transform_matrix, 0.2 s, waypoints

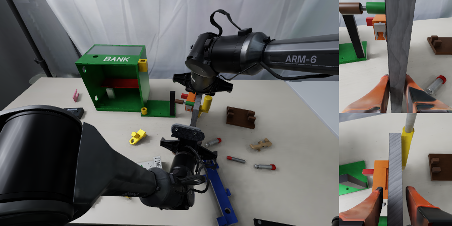R 395 -115 187, 60 -16 -78, -29 -96 -2, 33. L 296 -85 74, 91 -26 -33, -28 -96 -1, 16. Camera -14 -12 481, 72 0 -70, 0 -100 0
right matrix: 0.747 -0.289 0.598 0.395 -0.240 -0.957 -0.162 -0.115 0.619 -0.023 -0.785 0.187; gripper: 0.033
left matrix: 0.311 -0.283 0.907 0.296 -0.106 -0.959 -0.262 -0.085 0.944 -0.014 -0.328 0.074; gripper: 0.016

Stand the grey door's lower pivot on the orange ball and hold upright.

right matrix: 0.747 -0.289 0.599 0.394 -0.240 -0.957 -0.162 -0.115 0.620 -0.023 -0.785 0.186; gripper: 0.000
left matrix: 0.311 -0.282 0.907 0.296 -0.104 -0.959 -0.263 -0.085 0.945 -0.013 -0.328 0.074; gripper: 0.000
